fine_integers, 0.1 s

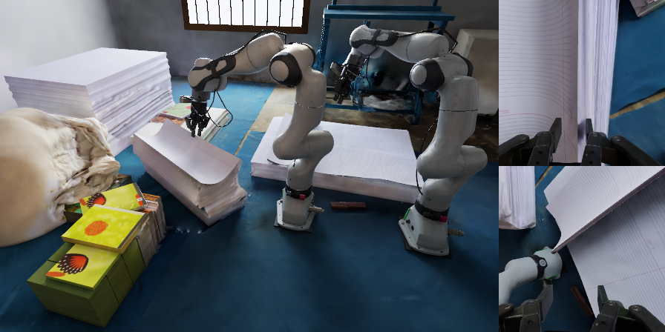R 424 144 390, -46 27 -85, 74 -42 -53, 56. L 113 798 276, -23 11 -97, 84 -49 -25, 32. Camera -1055 219 938, 80 21 -56, 25 -97 -1
42401,14434,39039,-22783,-13170,3733,5589,11304,79829,27573,-25298,-14601,2054,3234

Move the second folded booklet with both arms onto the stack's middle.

42395,14435,39038,-22782,-13161,3724,5552,11236,79726,27078,-25381,-14531,1793,3213
